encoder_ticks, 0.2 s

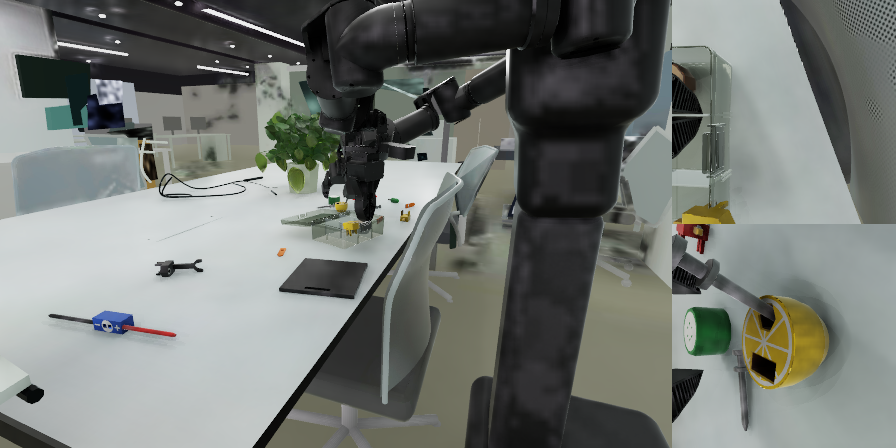R joints -68 -42 92 -83 60 20 80, 588 -341 40, 43 -56 -71, 79 62 0, 56. L joints -87 15 -102 -85 -19 -37 -71, 375 -29 55, 0 0 -100, 34 94 0, 1. Camera 89 833 297, 38 -89 -28, -92 -39 -1
1272,1572,3096,1099,2733,2276,2959,56,1061,2220,884,1079,1833,1628,1239,1

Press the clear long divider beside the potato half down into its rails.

1273,1572,3096,1099,2733,2276,2959,57,1061,2219,884,1077,1832,1627,1240,0
